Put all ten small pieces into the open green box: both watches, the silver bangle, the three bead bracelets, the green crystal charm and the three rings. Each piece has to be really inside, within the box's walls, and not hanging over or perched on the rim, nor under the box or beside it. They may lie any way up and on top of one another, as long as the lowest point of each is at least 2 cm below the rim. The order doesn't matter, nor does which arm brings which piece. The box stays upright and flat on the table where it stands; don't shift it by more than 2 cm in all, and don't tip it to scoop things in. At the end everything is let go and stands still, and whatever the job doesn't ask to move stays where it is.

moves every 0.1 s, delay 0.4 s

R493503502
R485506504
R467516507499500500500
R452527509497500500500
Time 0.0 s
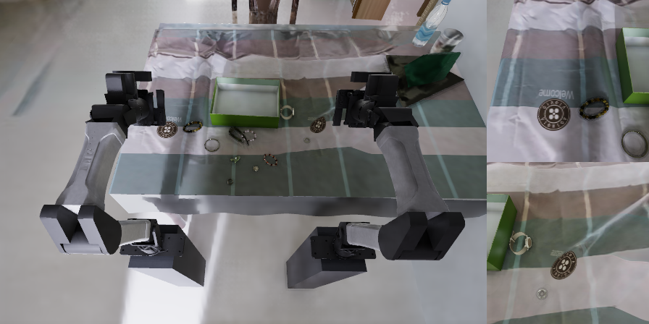C561 R577663379501566575600502497074 L426665382504567574600499496074

R437541511491493498495
R432554511485487495495
R428554512482477492460
R426542515483469491460
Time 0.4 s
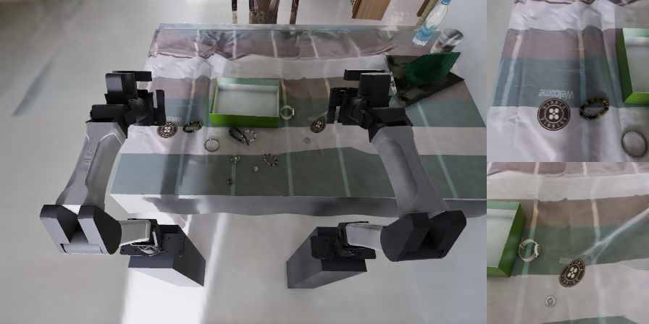C561 R569661381498562579600502501074 L426665382504567574600499496074

R423531516484462490471
R419531514484456490493
R418537513484457491510
R420542512485459492500
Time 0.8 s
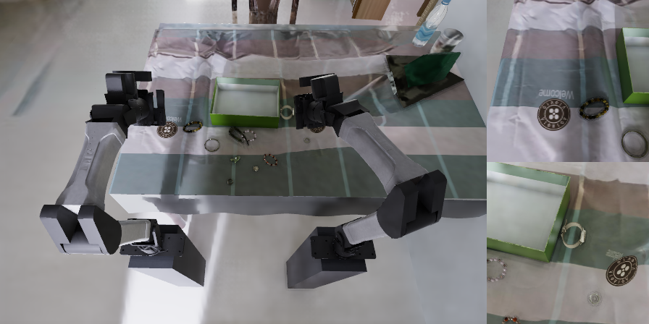C561 R545675385487573568598499520044 L426665382504567574600499496074

R429543512489469495500
R436542511493478497500
R451537508496487498500
R461533507497493499500
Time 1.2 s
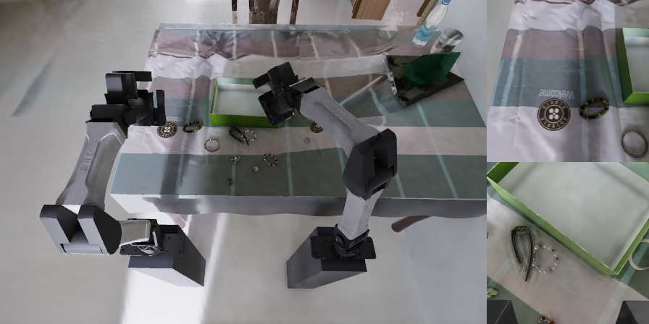C561 R519683391472585545582496558025 L426665382504567574600499496074

R475528503497496498500
R484525501497498498500
R492521498496499498500
R496518497496499498500
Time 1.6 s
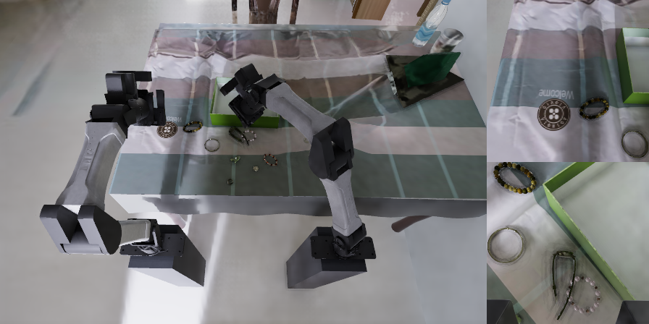C561 R499693396466588533567498574025 L426665382504567574600499496074

R497517497496500498500
R498517496496500498500
R498519495496500497500
R499519495495499497500
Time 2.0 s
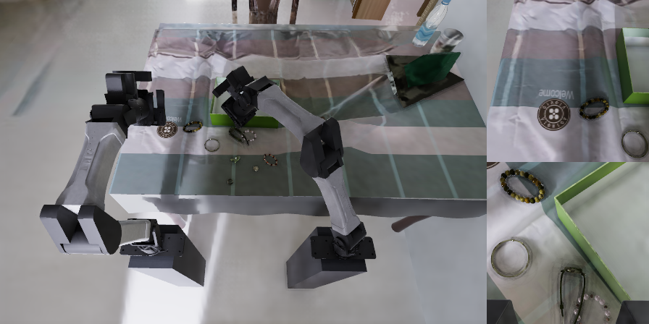C561 R494696398464587533565498576025 L426665382504567574600499496074

R499517495496500498500
R499510497
R499502498
R499501498
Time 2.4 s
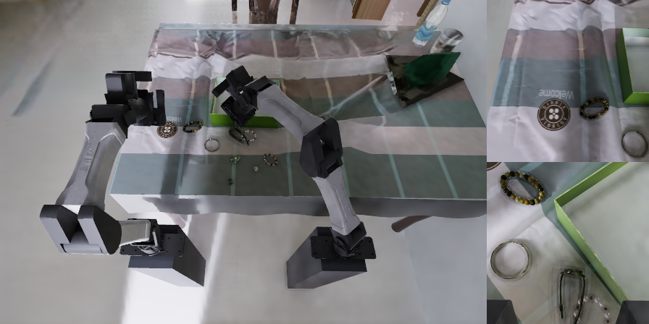C561 R493697398465588532565498576025 L426665382504567574600499496074

hold
hold
R501502499
R501501499
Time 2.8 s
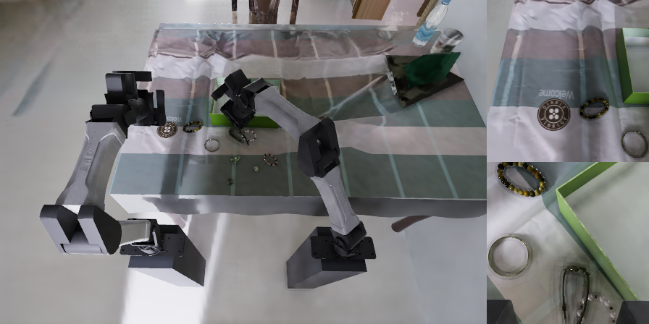C561 R493700397466589530565499576025 L426665382504567574600499496074

hold
hold
hold
R500506499499499499500
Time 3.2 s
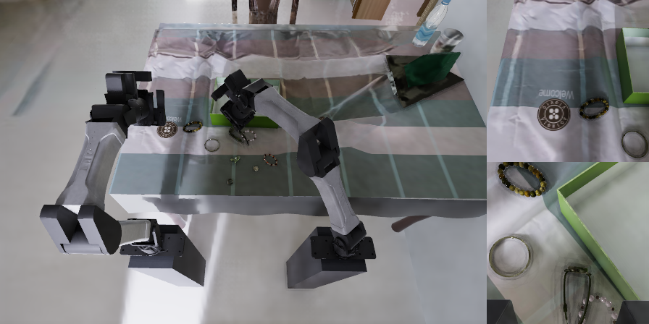C561 R493700397466589530565499576025 L426665382504567574600499496074

R499513499
R494526503498497498500
R491537505498496498500
R488540508499496498500
R487535510500497499500
R488525510
R488516512502498501500
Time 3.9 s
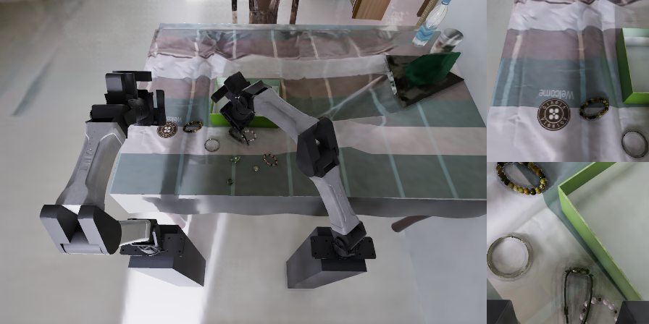C561 R492704397466589529565500576025 L426665382504567574600499496074

R489507512503498502500
R491502511504498502500
R493499509503498501500
R495498507503498501500
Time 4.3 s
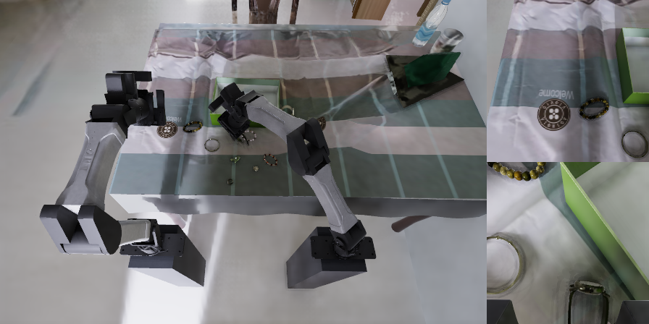C561 R489717399468591526564501577025 L426665382504567574600499496074

R496499505
R497500504
R498500503
R498500503
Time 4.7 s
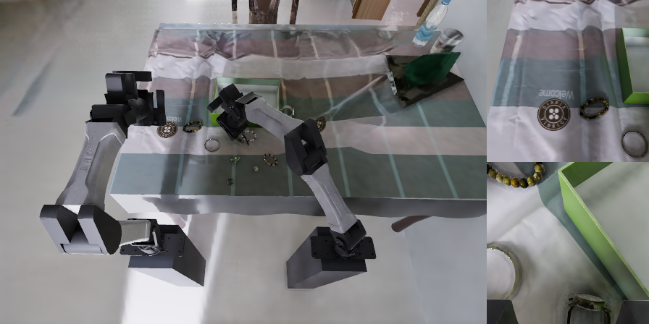C561 R488718400466590527564501577025 L426665382504567574600499496074

R498500503
R498500502
R499499502
R499499501
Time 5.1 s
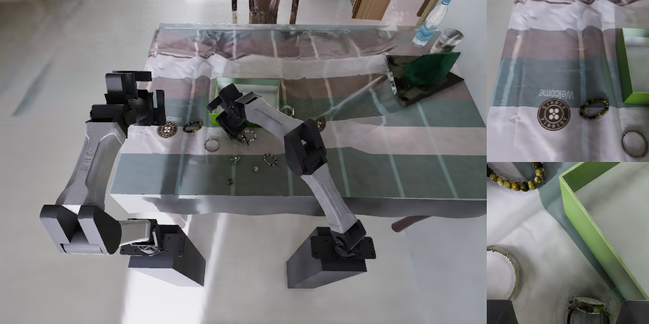C561 R487718401466590528563500577025 L426665382504567574600499496074

hold
hold
hold
R500500501500501500475
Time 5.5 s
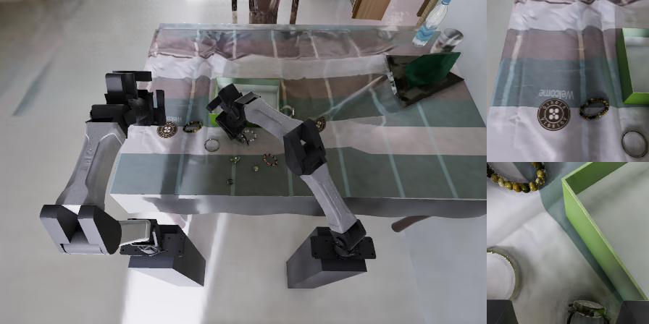C561 R487719401465590528563500578025 L426665382504567574600499496074

R500500500500501500475
R500500500500501500489
hold
hold
hold
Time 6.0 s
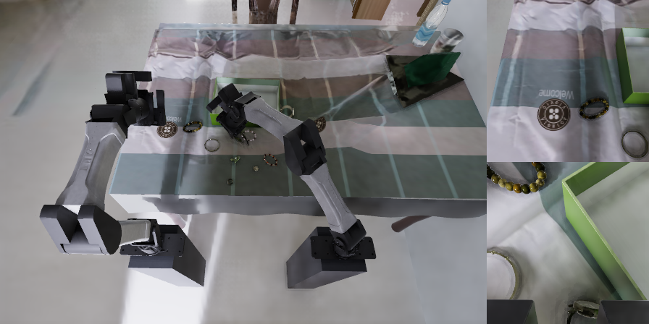C561 R487718401465589528562500578007 L426665382504567574600499496074

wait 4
R502491497
R502482494
R507459489502500501499
R512435487505500502499
R520411500514500508499
R524393519525500513499
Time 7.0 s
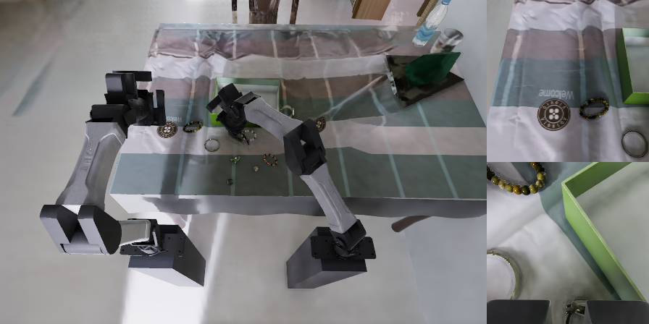C561 R487718401465590528563500578002 L426665382504567574600499496074

R532405544531500515499
R544429563532500513499
R551469573524500507499
R550499572515499502499
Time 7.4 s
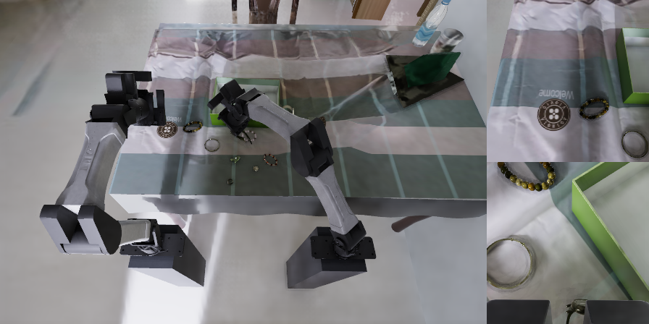C561 R489706398463587531562498578002 L426665382504567574600499496074

R537522569508496499499
R525538569503495498499
R517547556501494498499
R513547543502495499499
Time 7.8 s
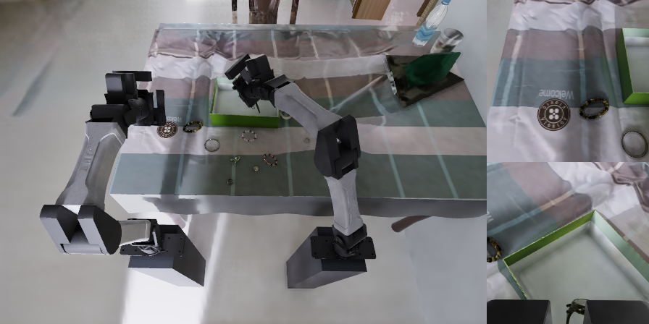C561 R500683421451563561568483572002 L426665382504567574600499496074

R509538527502495500499
R505529519503496500499
R503516512504496501499
R504507509504497501499
